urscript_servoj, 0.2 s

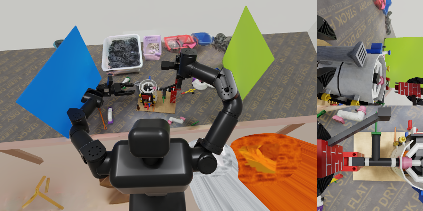R joints 50 -150 -56 -89 -51 50 68, 523 -172 231, 0 7 -100, 99 -11 -1, 48. L joints -69 41 -91 -51 71 -18 -60, 595 144 97, 22 -94 -25, -97 -23 1, 50. Camera -167 -34 1178, 49 0 -87, -3 -100 -1
servoj([0.8754, -2.6267, -0.9790, -1.5473, -0.8977, 0.8650, 1.1915]) # right
rq_move(126) # right
servoj([-1.2099, 0.7224, -1.5854, -0.8972, 1.2356, -0.3167, -1.0426]) # left
rq_move(121) # left

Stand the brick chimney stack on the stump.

servoj([0.8884, -2.6862, -0.9997, -1.4811, -0.9086, 0.8851, 1.2028]) # right
rq_move(245) # right
